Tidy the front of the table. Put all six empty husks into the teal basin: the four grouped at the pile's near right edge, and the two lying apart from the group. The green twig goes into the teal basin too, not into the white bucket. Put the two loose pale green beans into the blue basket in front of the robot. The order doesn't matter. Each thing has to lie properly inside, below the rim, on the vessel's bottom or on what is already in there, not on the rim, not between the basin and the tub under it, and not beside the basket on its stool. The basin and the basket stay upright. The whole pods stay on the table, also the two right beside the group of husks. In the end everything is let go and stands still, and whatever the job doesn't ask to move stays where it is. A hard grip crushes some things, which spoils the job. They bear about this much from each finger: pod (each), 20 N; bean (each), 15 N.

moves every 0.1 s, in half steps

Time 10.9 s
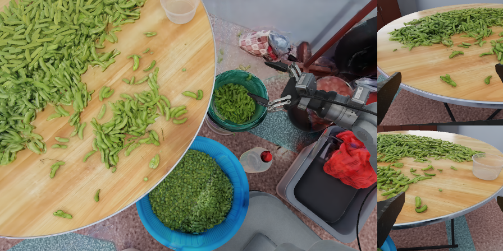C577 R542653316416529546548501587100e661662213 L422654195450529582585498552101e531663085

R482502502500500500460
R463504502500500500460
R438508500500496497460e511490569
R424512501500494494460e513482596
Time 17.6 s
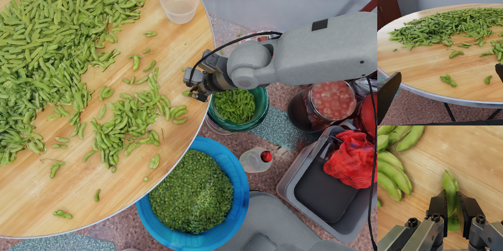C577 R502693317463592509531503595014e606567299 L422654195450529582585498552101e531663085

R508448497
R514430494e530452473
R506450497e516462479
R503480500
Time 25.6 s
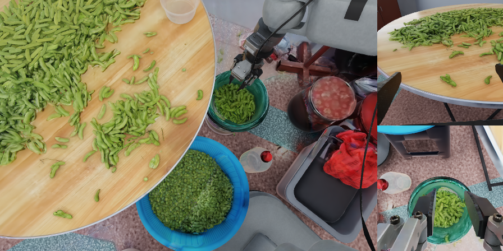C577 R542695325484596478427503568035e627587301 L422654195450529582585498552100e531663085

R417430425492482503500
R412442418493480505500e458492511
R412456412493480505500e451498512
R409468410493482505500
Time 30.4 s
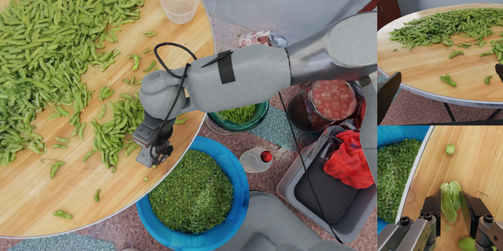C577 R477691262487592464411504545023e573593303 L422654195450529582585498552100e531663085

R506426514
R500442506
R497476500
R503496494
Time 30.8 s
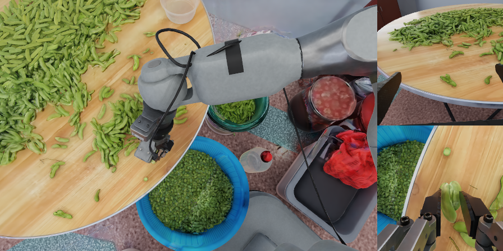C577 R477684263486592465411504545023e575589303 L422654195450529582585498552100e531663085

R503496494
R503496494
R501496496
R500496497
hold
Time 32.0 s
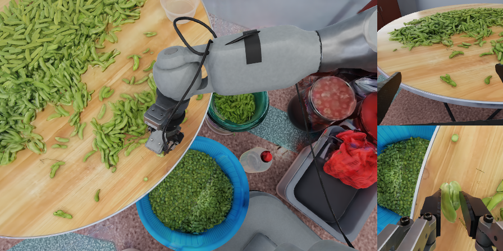C577 R483681268485592463412504547023e583588304 L422654195450529582585498552100e531663085

R587492579501508499500
R593492582501510499500e605514506
R598498589503512500500e609520502
R595500583503512500500
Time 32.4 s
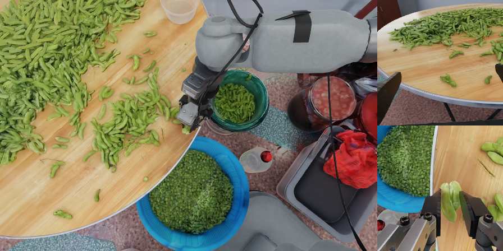C577 R505680287482592466416504554023e606590305 L422654195450529582585498552100e531663085

R595508583504510498500
R595514586504512498500
R598526586504514496500
R598532586504514496500
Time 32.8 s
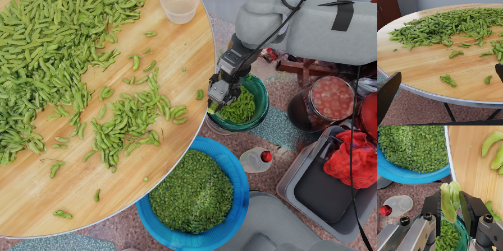C577 R521682301481593469420504560023e621592303 L422654195450529582585498552100e531663085

R592544586507514495500e563528481
R592552586508516494500e557530482
R585566576507516495500
R582576574510516495500
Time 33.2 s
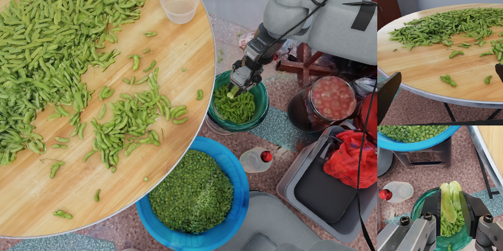C577 R541694319481595476428503569023e633597299 L422654195450529582585498552100e531663085

R577592567511514494500
R572600560512514492500
R566610555512514492500
R562614548512512492500
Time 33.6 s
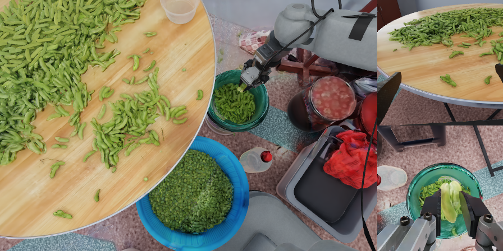C577 R553713331482597487435498576023e636601298 L422654195450529582585498552100e531663085

R557622541512510492500e497538500
R549624536515510492500e492542503
R540628528515510495500
R537628525514508494500
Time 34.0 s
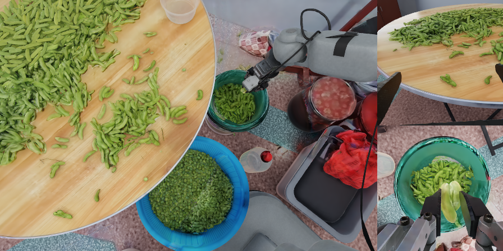C577 R561737339484599499441492580023e634608299 L422654195450529582585498552100e531663085

R538632521515506492500
R534632520515506492500
R532634513514506494500
R529634513514506494500e460584496
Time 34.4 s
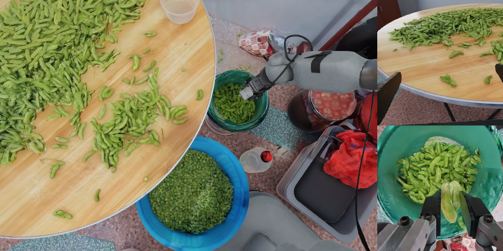C577 R565760343487599509444485581023e626617301 L422654195450529582585498552100e531663085

R529636510515504492500e458594489
R522634512517504494500
R519634509517504494500
R520634510515504495500
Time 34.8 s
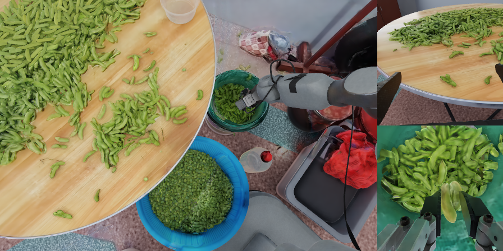C577 R568786345491597520446478581023e616636298 L422654195450529582585498552100e531663085

R520618510514502494500
R522600512514502494500
R515576513511504497500e458580448
R513562509508502497500e462572450
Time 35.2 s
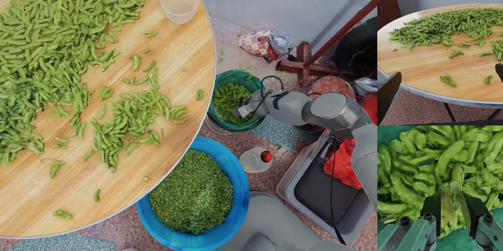C577 R569807345493596528446473579023e604654289 L422654195450529582585498552100e531663085

R512542511507502498500
R510528509506500497500
R508512510
R503504506
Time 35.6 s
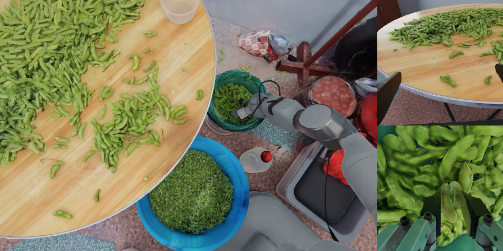C577 R570813347495595531446471579023e599662283 L422654195450529582585498552100e531663085

hold
hold
hold
hold
hold
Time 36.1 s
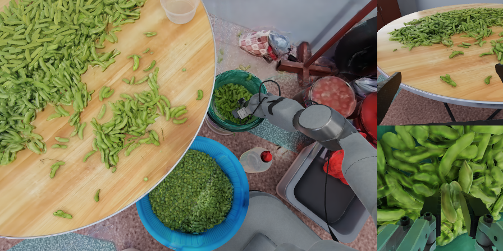C577 R571813347495595531446471579023e598662283 L422654195450529582585498552100e531663085

hold
hold
R500500500500500500514
R500500500500500500513
R500500500500500500510
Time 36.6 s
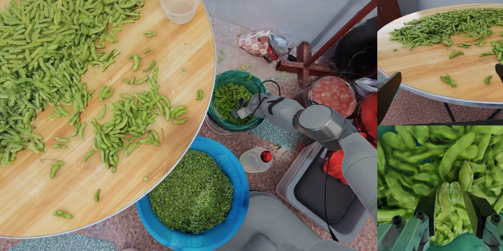C577 R571813347495595531446471579034e599662283 L422654195450529582585498552100e531663085

hold
hold
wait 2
R499476499496500502500
R497452497494500503500
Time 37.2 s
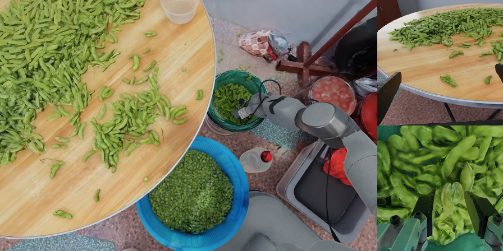C577 R571811346495595530446472580035e602658286 L422654195450529582585498552100e531663085

R494416503490500505500
R485400492485498505500
R477380490483496506500
R477370487482496508500
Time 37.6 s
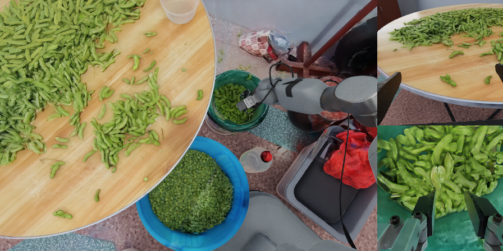C577 R571793346493597522446478581035e614642295 L422654195450529582585498552100e531663085

R475364486482496508495e580412519
R477364487483496509495e575424506
R467364486485498511492
R468364487483498509492
